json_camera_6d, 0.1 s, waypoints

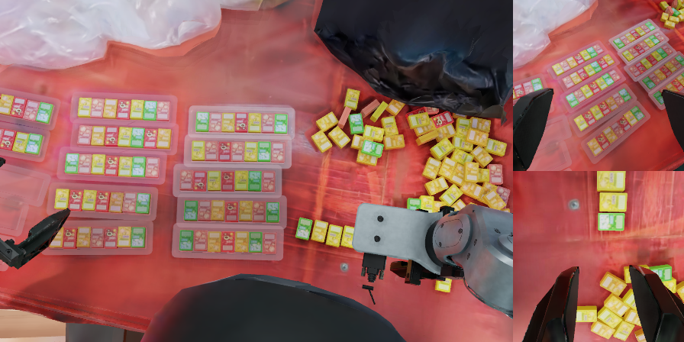R 165 90 735, -23 17 96, 22 -95 22, 35. L -225 20 629, 51 -47 71, 79 58 -19, 82. Camera 799, 0 -22 -98
{"right": {"position": [0.165, 0.090, 0.735], "rotation": [-0.947, -0.262, -0.186, 0.220, -0.950, 0.221], "gripper": 0.035}, "left": {"position": [-0.225, 0.020, 0.629], "rotation": [0.327, -0.662, -0.674, 0.793, 0.581, -0.185], "gripper": 0.082}}

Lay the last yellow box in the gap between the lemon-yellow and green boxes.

{"right": {"position": [0.171, 0.090, 0.731], "rotation": [-0.944, -0.269, -0.193, 0.225, -0.948, 0.225], "gripper": 0.036}, "left": {"position": [-0.225, 0.020, 0.629], "rotation": [0.327, -0.662, -0.675, 0.792, 0.582, -0.186], "gripper": 0.082}}
